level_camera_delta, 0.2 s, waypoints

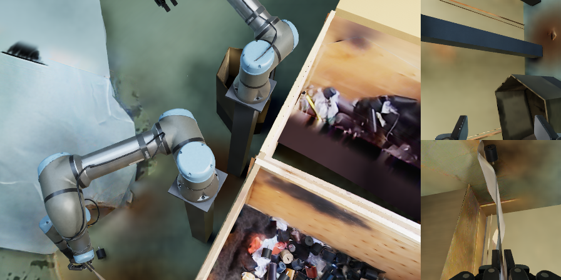R -538 1725 182, 42 76 -49, 70 7 71, 8. L -184 1305 1329, 57 59 -56, -54 79 28, 72. Camera 2197, 0 90 43, 100 0 0

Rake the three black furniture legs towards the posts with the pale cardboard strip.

R507497514501501500492 L500500500500500500501
